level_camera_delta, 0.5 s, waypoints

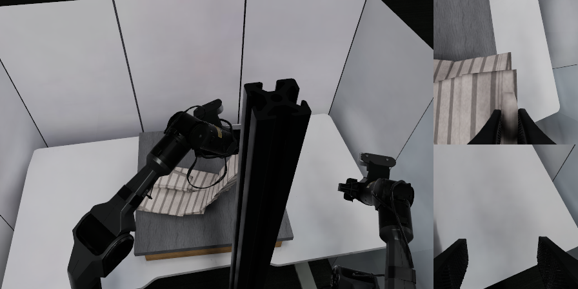R 378 784 525, 10 81 58, 98 3 -21, 56. L 54 678 584, 51 75 43, 84 -54 -6, 12. Camera 1049, 0 75 66, 100 0 0

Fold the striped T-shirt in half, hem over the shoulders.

R500500500501500500502 L505503506501497501488
